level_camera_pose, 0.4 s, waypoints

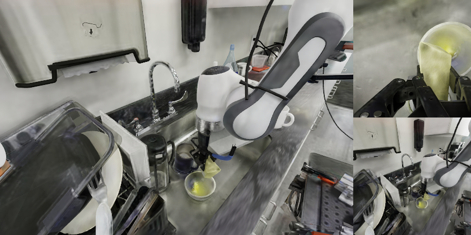R 93 473 424, 0 100 -1, -89 -1 -45, 37. Camera 453, -2 53 85, 100 4 0
R523618356500600499411499455037

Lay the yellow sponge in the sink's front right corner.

R536616366500600499419500441000
